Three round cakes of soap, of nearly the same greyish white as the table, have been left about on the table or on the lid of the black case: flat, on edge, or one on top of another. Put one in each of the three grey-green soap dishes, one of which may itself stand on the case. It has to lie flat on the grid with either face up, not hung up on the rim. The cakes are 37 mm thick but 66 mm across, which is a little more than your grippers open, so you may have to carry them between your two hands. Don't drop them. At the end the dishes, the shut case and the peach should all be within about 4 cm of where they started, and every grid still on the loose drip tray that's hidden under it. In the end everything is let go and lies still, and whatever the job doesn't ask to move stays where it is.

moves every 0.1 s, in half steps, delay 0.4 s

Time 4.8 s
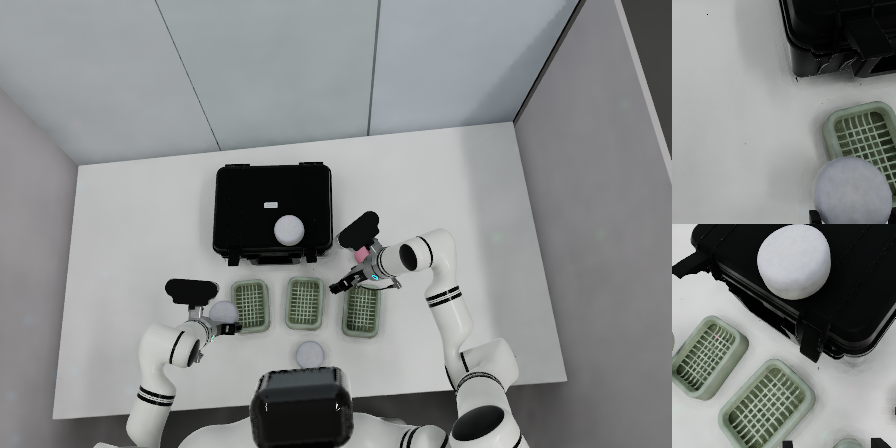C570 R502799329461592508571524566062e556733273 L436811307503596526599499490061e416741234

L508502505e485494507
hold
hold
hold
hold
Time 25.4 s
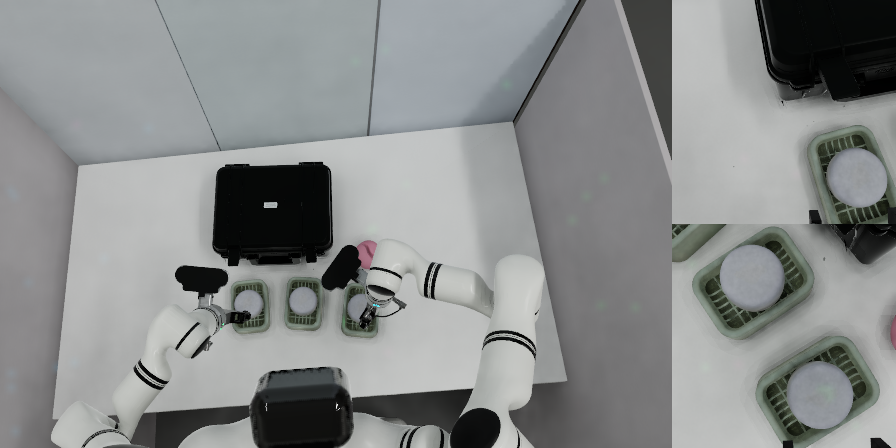C570 R519806313500600500558500581062e568706297 L439806311503596528599500488061e405735246

hold
hold
hold
hold
hold
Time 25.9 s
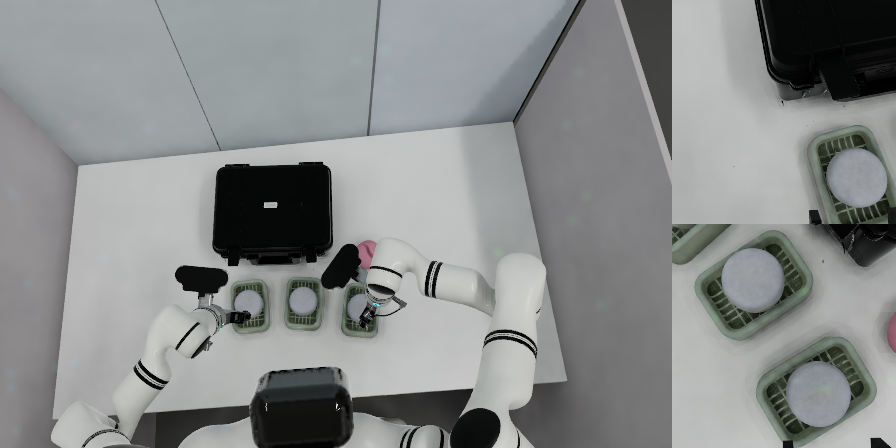C570 R519805313500600500558500581062e568705297 L439806311503596528599500488061e405735246

hold
hold
hold
hold
hold
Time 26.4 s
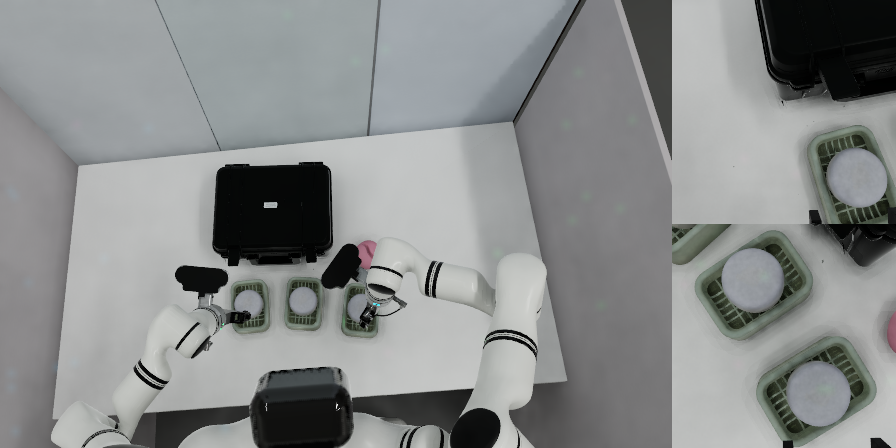C570 R519805313500600500558500581062e568705297 L439806311503596528599500488061e405735246

hold
hold
hold
hold
hold
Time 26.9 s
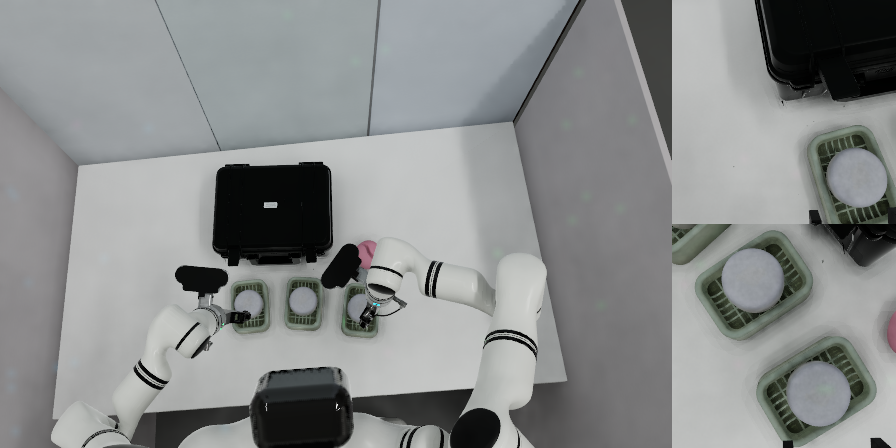C570 R519805313500600500558500581062e568705297 L439806311503596528599500488061e405735246

done
